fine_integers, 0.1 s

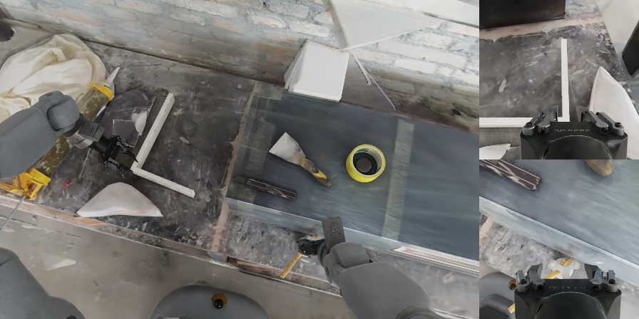R 358 -238 175, 29 12 -95, 39 -92 0, 71. L 462 323 103, -9 -49 -87, -99 17 0, 31. Camera 177 -73 1327, 29 7 -95, 22 -97 0
35770,-23800,17462,-29809,-5991,-4758,7100,46228,32272,10256,17392,-20682,4614,3146

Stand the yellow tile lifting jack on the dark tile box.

36058,-23613,16037,-29796,-6015,-4704,7196,46256,32283,10266,17387,-20673,4609,3150
